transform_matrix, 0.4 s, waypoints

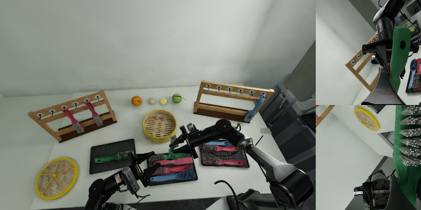R 198 6 281, -14 91 -40, -70 -37 -61, 25. L 138 88 321, 40 -91 13, -65 -39 -65, 45. Camera -71 74 926, 62 -2 -79, -6 -100 -2
right matrix: 0.697 -0.704 -0.135 0.198 -0.197 -0.369 0.908 0.006 -0.689 -0.607 -0.396 0.281; gripper: 0.025
left matrix: -0.641 -0.654 0.402 0.138 -0.175 -0.385 -0.906 0.088 0.748 -0.651 0.133 0.321; gripper: 0.045

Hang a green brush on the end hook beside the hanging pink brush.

right matrix: 0.715 -0.677 -0.176 0.194 -0.113 -0.360 0.926 0.021 -0.690 -0.642 -0.334 0.296; gripper: 0.012
left matrix: -0.659 -0.667 0.348 0.141 -0.143 -0.343 -0.928 0.078 0.739 -0.661 0.130 0.325; gripper: 0.046
